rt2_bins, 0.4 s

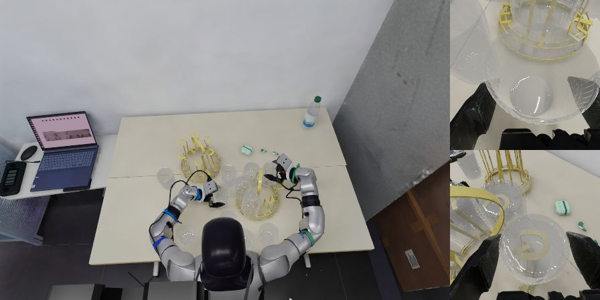R 393 -204 167, 52 69 -51, 80 -60 0, 70. L 332 14 56, 12 -83 -55, -99 -15 1, 75. Camera -129 -6 1128, 55 -1 -83, -6 -100 -3

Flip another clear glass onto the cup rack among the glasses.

0 128 128 127 127 129 130 0 128 129 144 127 128 128 74
